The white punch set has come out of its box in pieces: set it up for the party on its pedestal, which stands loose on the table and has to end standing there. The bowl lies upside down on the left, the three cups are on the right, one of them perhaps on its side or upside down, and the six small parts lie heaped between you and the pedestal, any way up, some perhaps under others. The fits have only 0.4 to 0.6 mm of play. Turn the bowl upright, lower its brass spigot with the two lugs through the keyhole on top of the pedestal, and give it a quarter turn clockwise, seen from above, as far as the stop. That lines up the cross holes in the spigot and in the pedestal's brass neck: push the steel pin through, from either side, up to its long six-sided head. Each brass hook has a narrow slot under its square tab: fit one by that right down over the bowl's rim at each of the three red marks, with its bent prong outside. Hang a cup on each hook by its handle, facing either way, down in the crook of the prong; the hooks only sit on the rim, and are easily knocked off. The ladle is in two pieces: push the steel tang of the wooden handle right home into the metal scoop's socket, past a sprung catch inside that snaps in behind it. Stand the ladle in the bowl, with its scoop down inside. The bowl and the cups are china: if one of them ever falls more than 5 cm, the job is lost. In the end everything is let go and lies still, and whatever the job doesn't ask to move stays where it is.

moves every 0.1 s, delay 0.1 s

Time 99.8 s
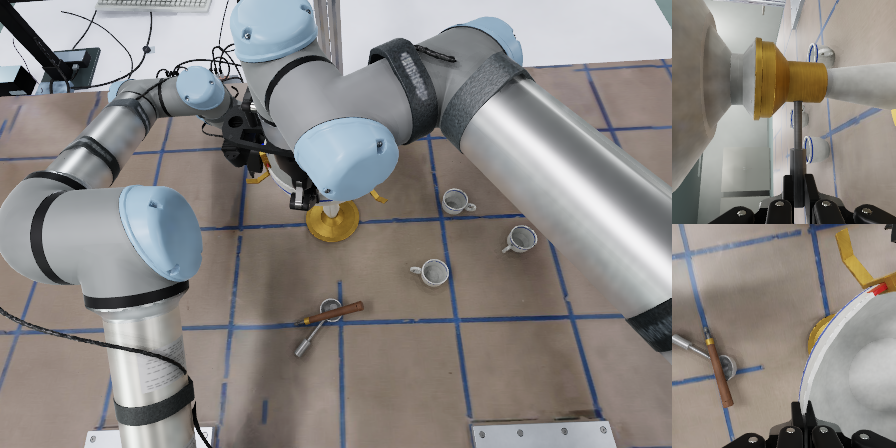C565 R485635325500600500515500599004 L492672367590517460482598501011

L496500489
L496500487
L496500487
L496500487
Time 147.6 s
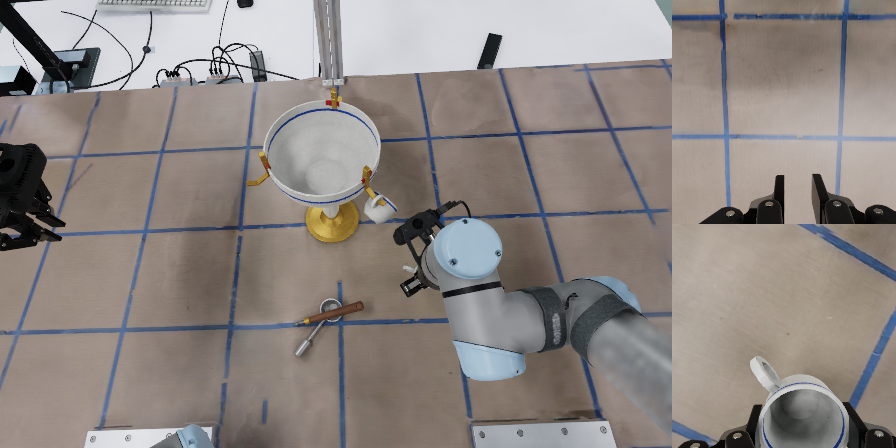C565 R537687306501597522587488547057 L383631309500600500504500400022

R404482501533517523490
R398483507530515525490
R395483512526513528490
R394483516523512529490
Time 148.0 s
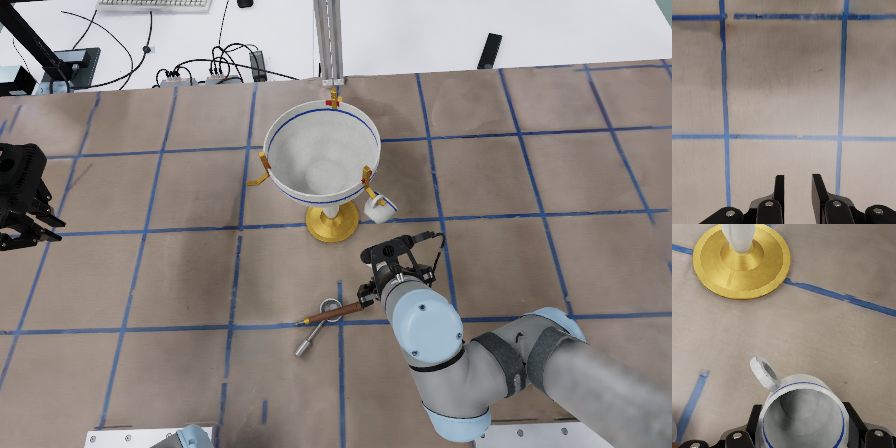C565 R515683307492586550595492530057 L383631309500600500504500400022

R394480521520511531490
R395478523518511533490
R397473526516512535490
R399468527515513537490
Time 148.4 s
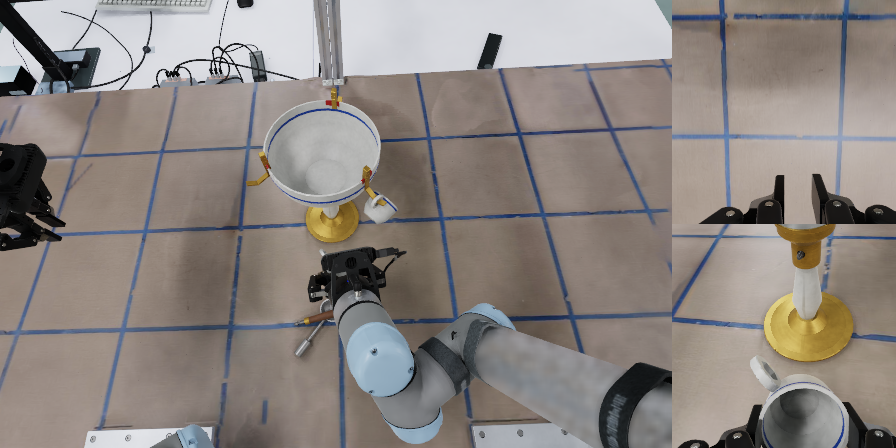C565 R490678311477572566597512521057 L383631309500600500504500400022

R403461529513514540490
R406454530511514542490
R413445531510514544490
R419438532509514545490
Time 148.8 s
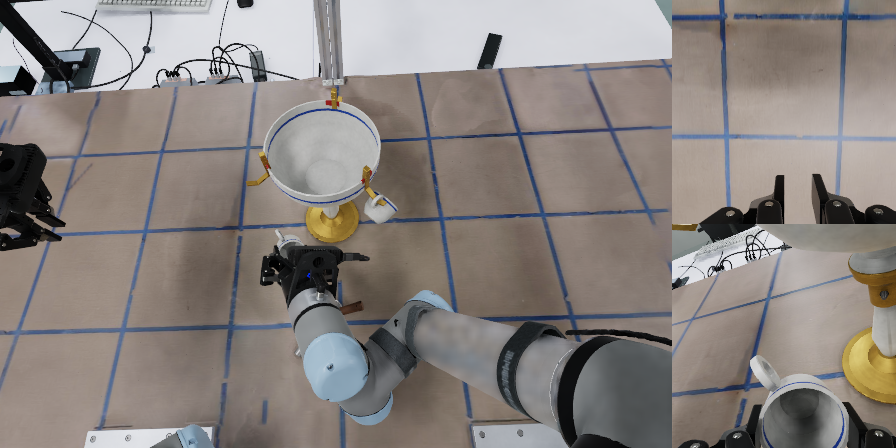C565 R467670318465554576591540513057 L383631309500600500504500400022

R432434531507513543490
R443433531506512541490
R463445527504509534490
R480457524503507527490
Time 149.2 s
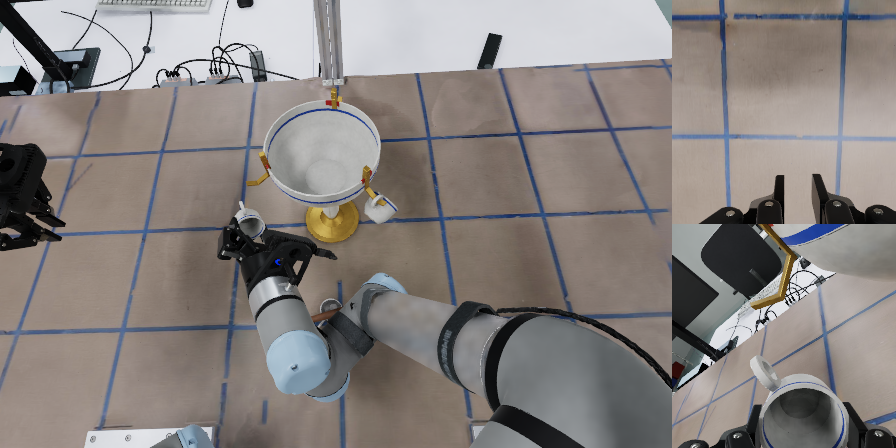C565 R450655326458535584572569507057 L383631309500600500504500400022

R495473519502505518490
R505485515501503511490
R507493511501502506490
R506497507
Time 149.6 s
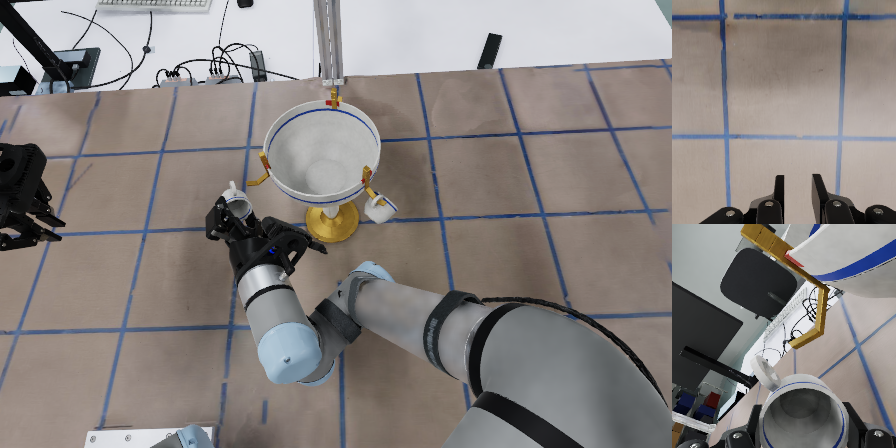C565 R447647331457526586559581505057 L383631309500600500504500400022

R503499504
R502500502
hold
hold
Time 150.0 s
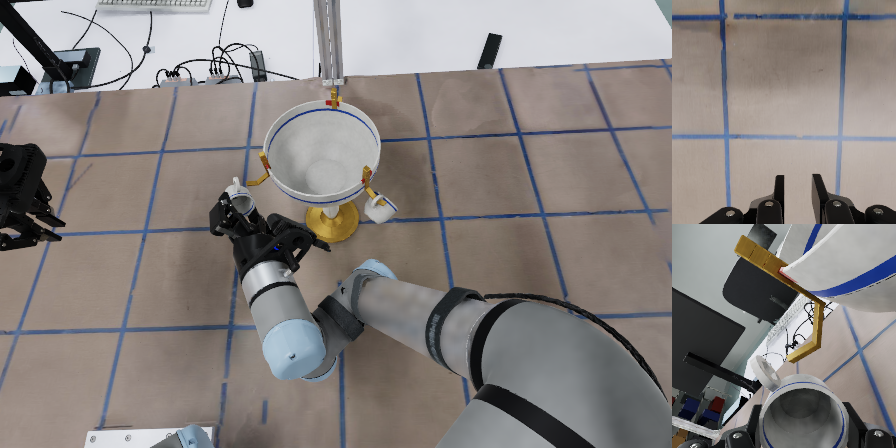C565 R448646332457525587557582505057 L383631309500600500504500400022

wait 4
R501501500
R502501500
R503501500500499499490
R503501500
R504501501
R504500501
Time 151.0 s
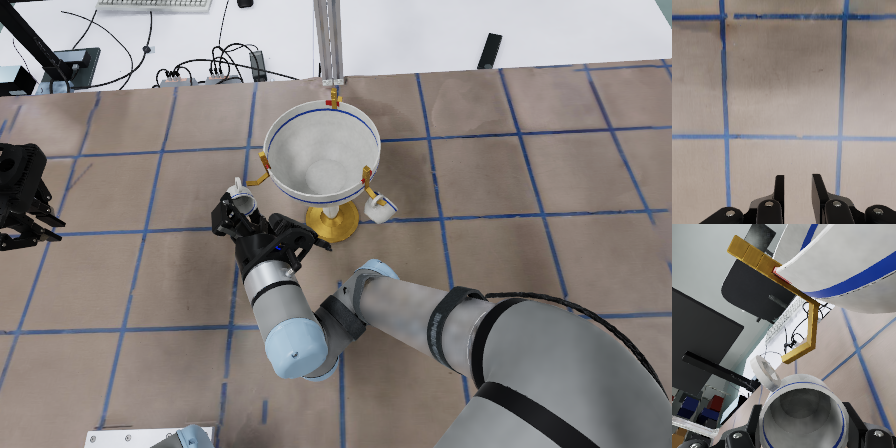C565 R449647332457525586558582505057 L383631309500600500504500400022

R504499501
R504500501
R504500501
R504500501
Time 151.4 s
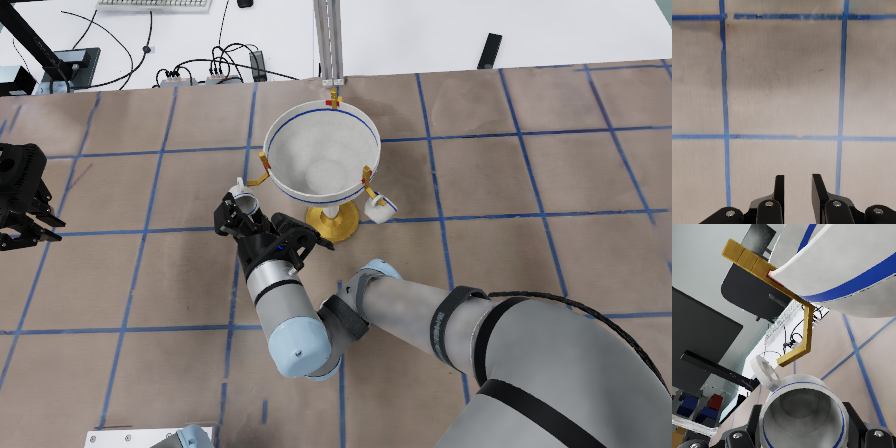C565 R450648332456526586558581505057 L383631309500600500504500400022

R503500501
R503500501
R503500501
R504500501
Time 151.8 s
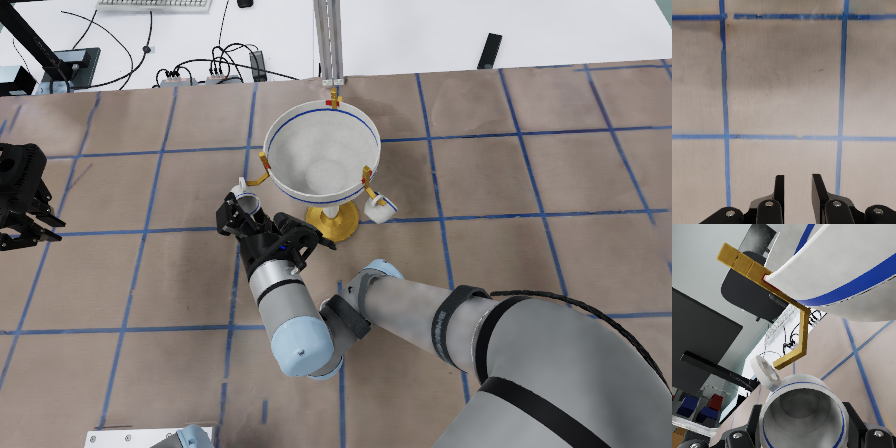C565 R451648333456525586558581505057 L383631309500600500504500400022

R504501502
R504501502
R504501502
R504501501500500499490
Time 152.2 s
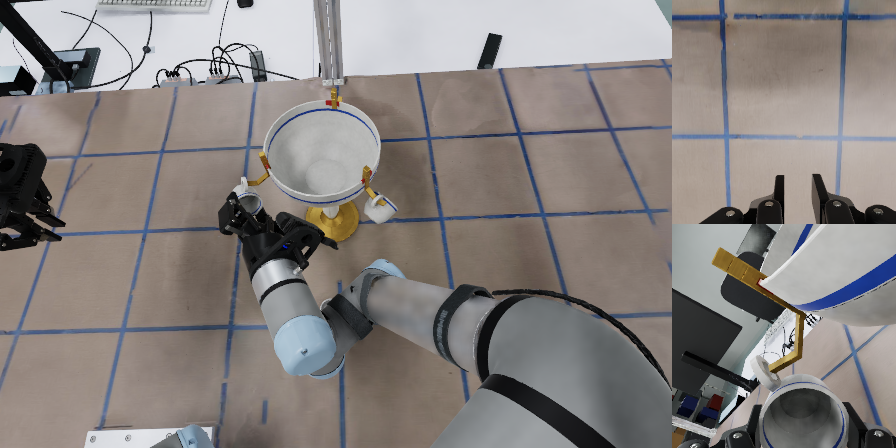C565 R451648333456525586558581505057 L383631309500600500504500400022

R504501501501500498490
R504501501
R504501501501500497490
R504500501501500497490
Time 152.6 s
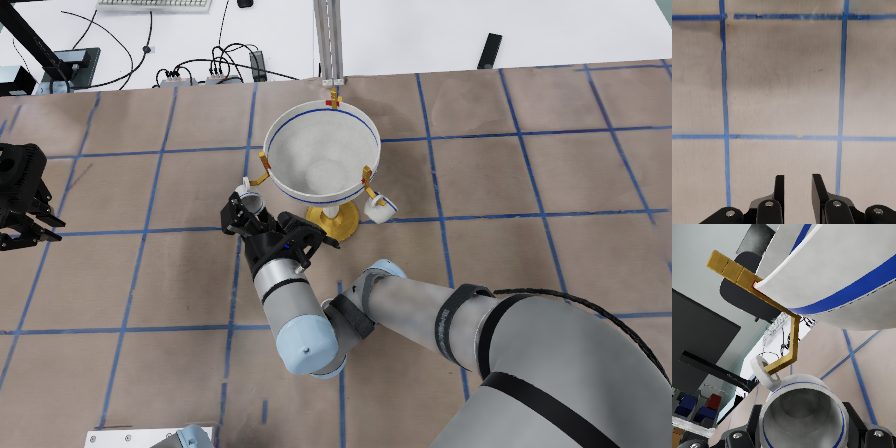C565 R452649333457526586559581506057 L383631309500600500504500400022

R504501502501500497490
R504500502502500497490
R504500502502500497490
R504500501502500497490
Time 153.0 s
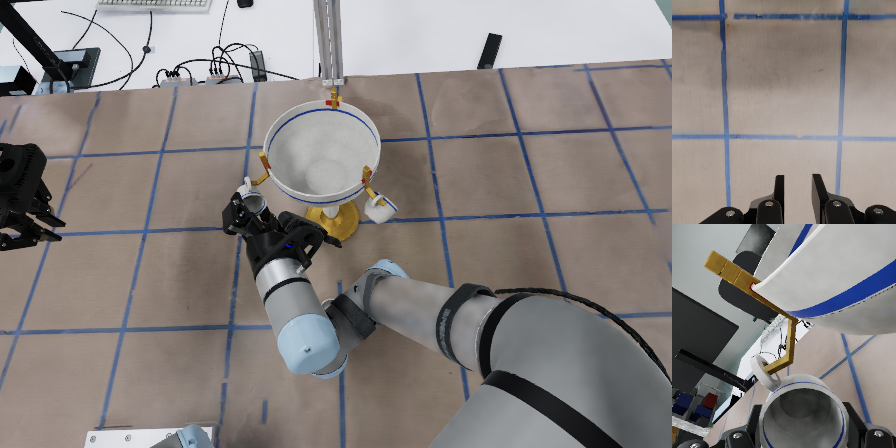C565 R453649334457526586561579506057 L383631309500600500504500400022

R504501501502500497490
R504502501501500497490
R504502502501500497490
R504502502501500497490
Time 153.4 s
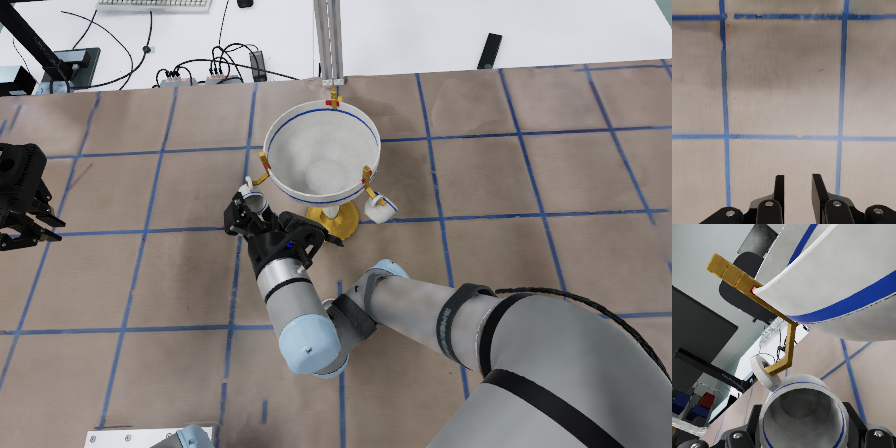C565 R454649334458526587563578508057 L383631309500600500504500400022

R504502502501500497490
R504501501501500497490
R504501501501500497490
R504501501502500496490
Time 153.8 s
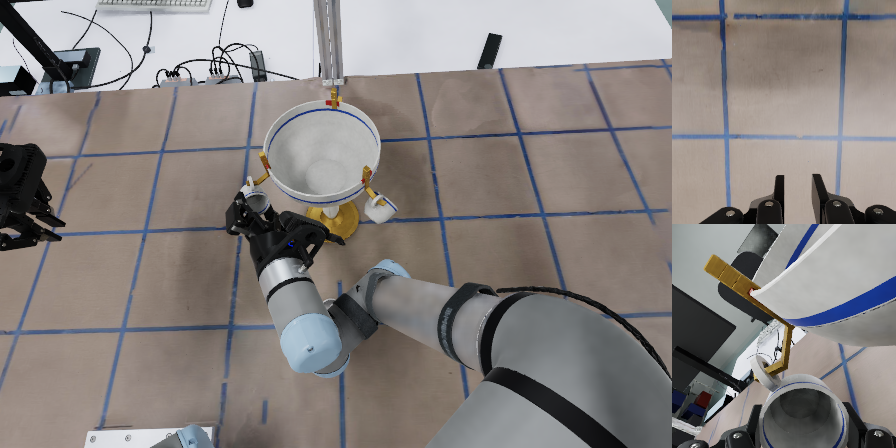C565 R454650334458526587564576508057 L383631309500600500504500400022

R504501502502500496490
R504501502502501496490
R504501502502501496490
R504502502502501496490
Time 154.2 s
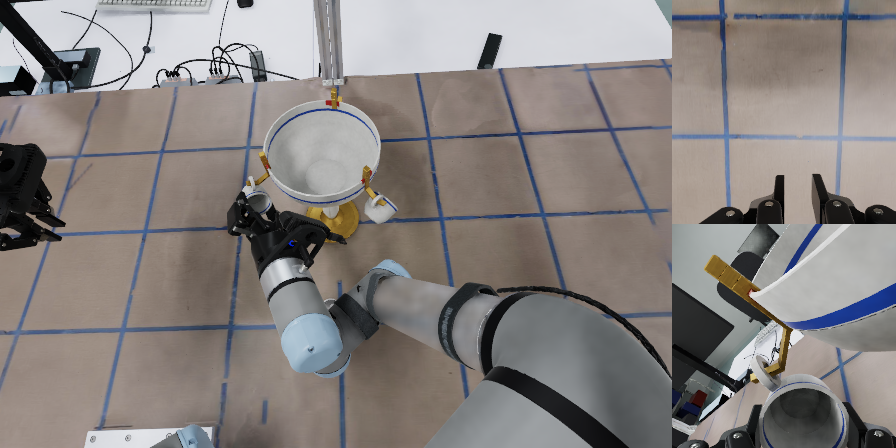C565 R455650335459526587567574509057 L383631309500600500504500400022

R503501501501500497490
R503501501502500496490
R503501501502500496490
R504501501502500495490
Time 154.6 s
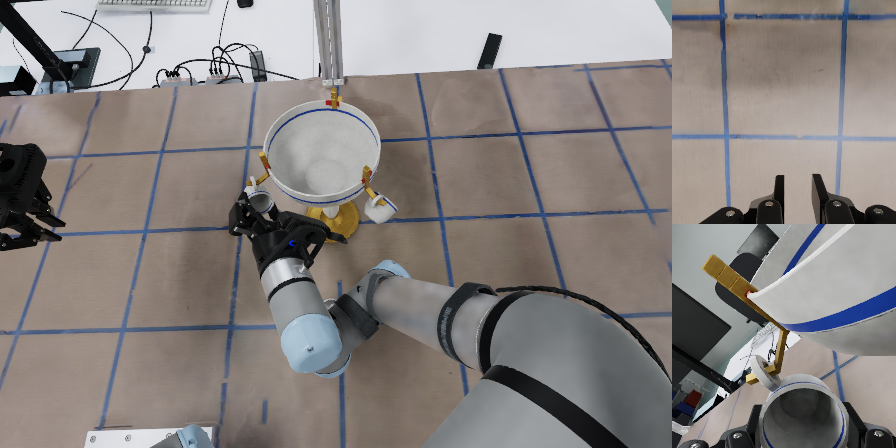C565 R456651335460526588569572510057 L383631309500600500504500400022

R504501501502500495490
R504502501502500494490
R503501501502500495490
R504502501502500495490
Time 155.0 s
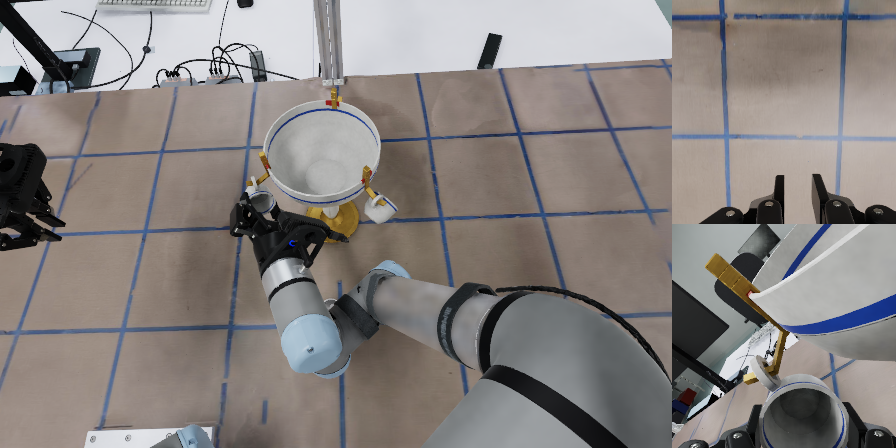C565 R457651335461527588572569511057 L383631309500600500504500400022

R504502502502500495490
R504502502502500495490
R504501502502500495490
R503501501502500496490
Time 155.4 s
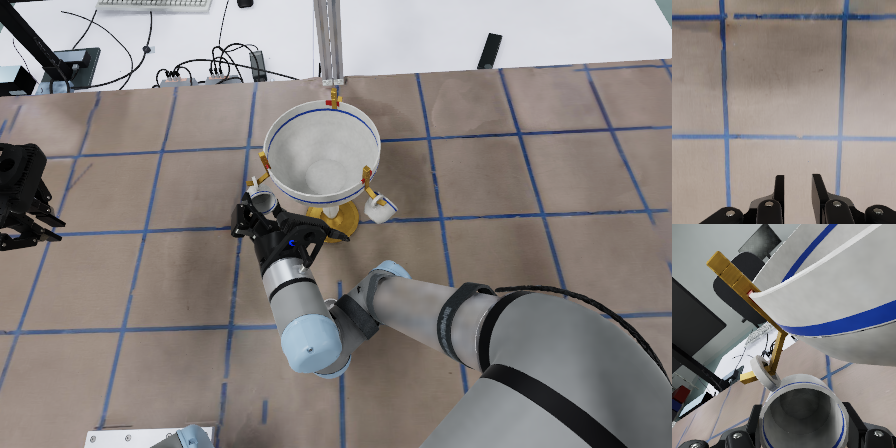C565 R458651336462527589575566512056 L383631309500600500504500400022

R502500501501500497490
hold
hold
hold
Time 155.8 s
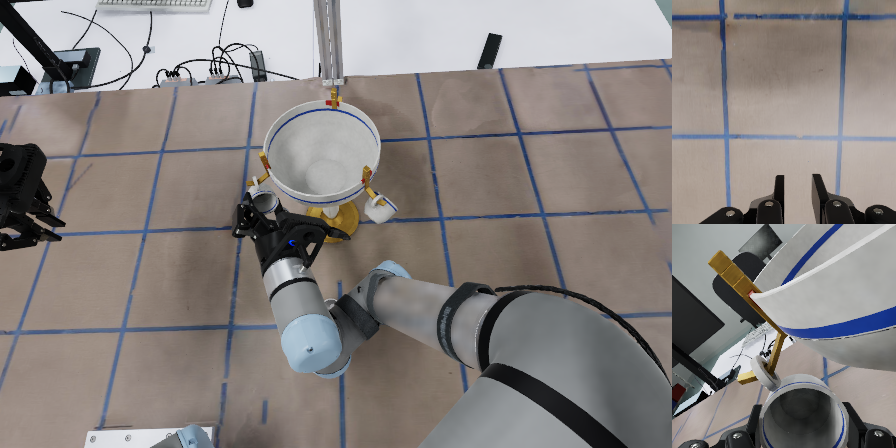C565 R458652336463527589576563513056 L383631309500600500504500400022

hold
hold
hold
R500499500500500501514
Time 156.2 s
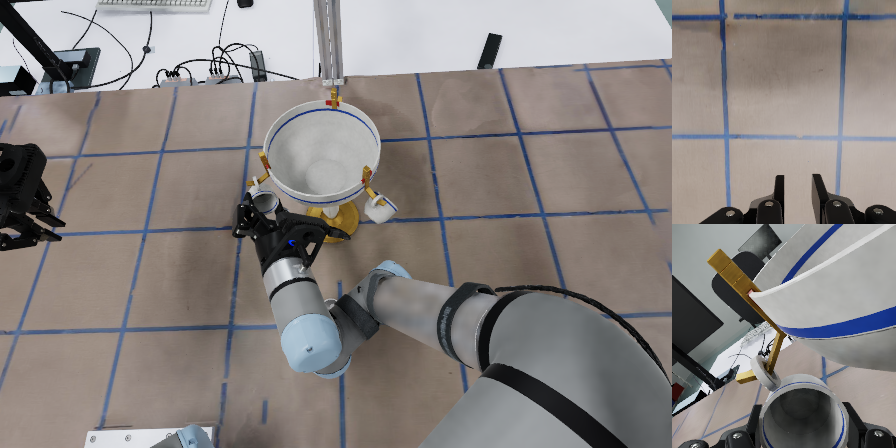C565 R458652336463527589577563513056 L383631309500600500504500400022

hold
R500500500500500501513
R500500499500500500513
R500500499500500500511
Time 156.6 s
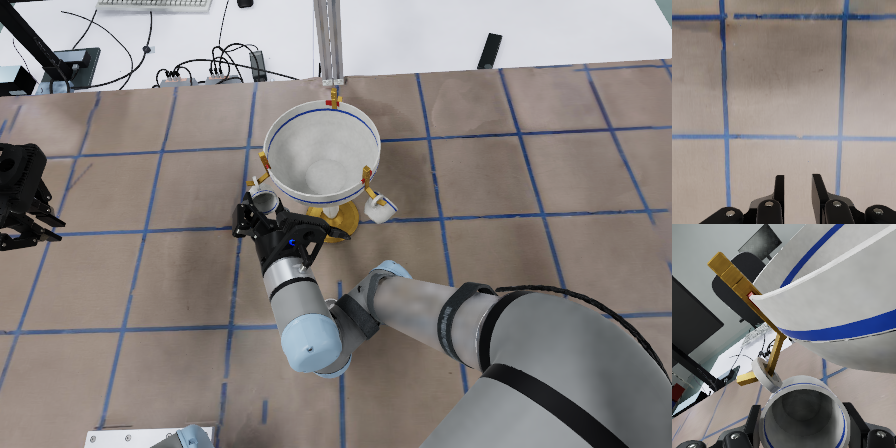C565 R458651336463527589576563513064 L383631309500600500504500400022

R500501500
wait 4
R502499495
R504497490
R507495480
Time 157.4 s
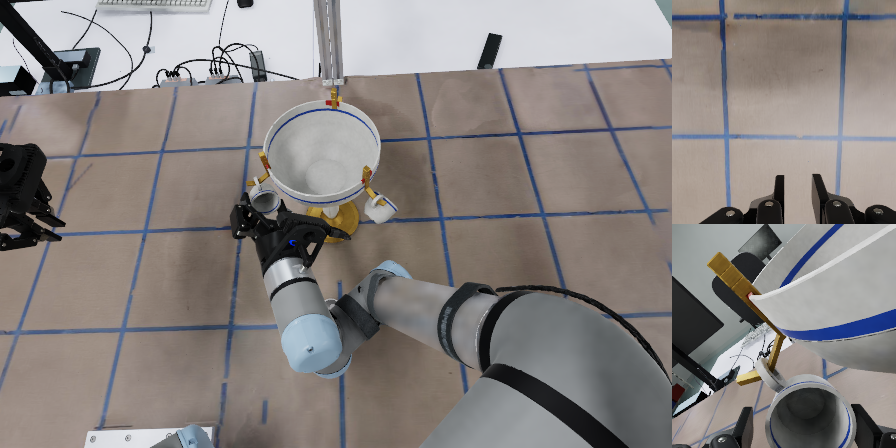C565 R458651336463527589576563513069 L383631309500600500504500400022

R510492472500500499500
R514493465500499494500
R516495459500497489500
R518502457499494477500
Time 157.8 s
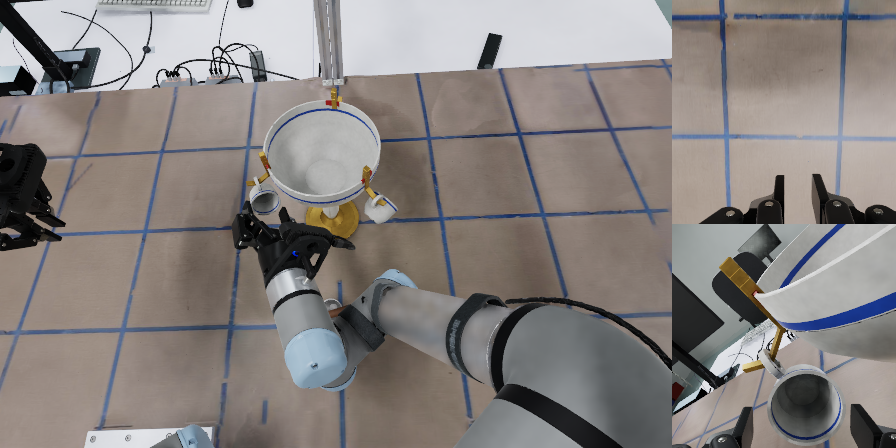C565 R461650330463528589577562513069 L383631309500600500504500400022

R518509457497491467500
R518516458496487457492
R518521459495484450492
R518525459495481447487
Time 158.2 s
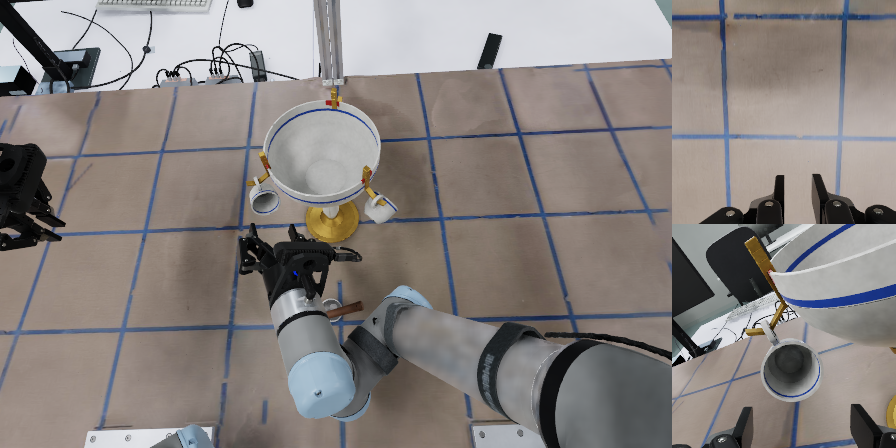C565 R465652320465538586589542518069 L383631309500600500504500400022

R519526460494479445487
R519527460494476445489
R519527460493474445490
R519527460493472445490
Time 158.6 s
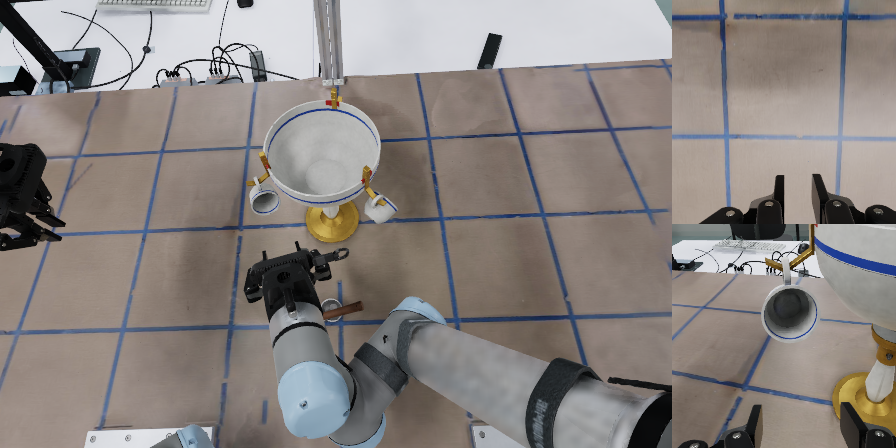C565 R469658310473555579595500532057 L383631309500600500504500400022

R519527461492470446490
R518527461491468447489
R518526461490467448490
R518525462489466449489
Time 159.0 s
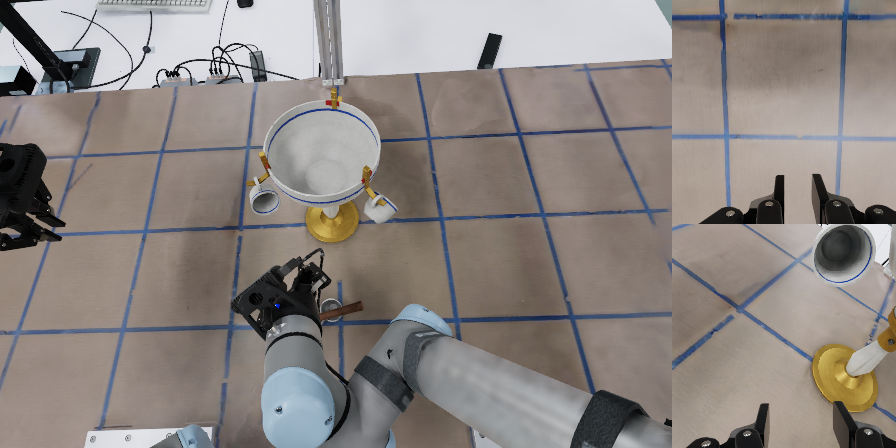C565 R473665301484570569575463555047 L383631309500600500504500400022

R518525462488465450490
R518524462487464452492
R518524463486463453493
R517524464485462455500
